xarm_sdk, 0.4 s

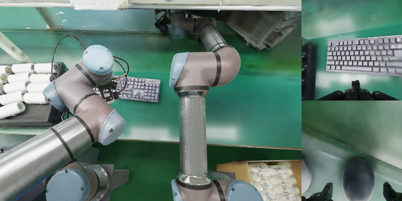R 969 -15 26, 48 25 -84, -46 89 0, 88. L 396 256 174, 23 33 -92, -2 -94 -34, 0. Camera 78 -1 768, 40 5 -91, 6 -100 -3
right.set_servo_cartesian([968.6, -15.5, 26.4, 179.8, 33.1, -152.9])
right.set_gripper_position(850)
left.set_servo_cartesian([396.3, 256.4, 173.8, -159.7, -11.9, -5.8])
left.set_gripper_position(1)

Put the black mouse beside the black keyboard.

right.set_servo_cartesian([973.4, -13.2, 15.1, 179.8, 33.3, -152.8])
right.set_gripper_position(462)
left.set_servo_cartesian([396.3, 256.5, 173.8, -159.6, -11.9, -5.8])
left.set_gripper_position(0)
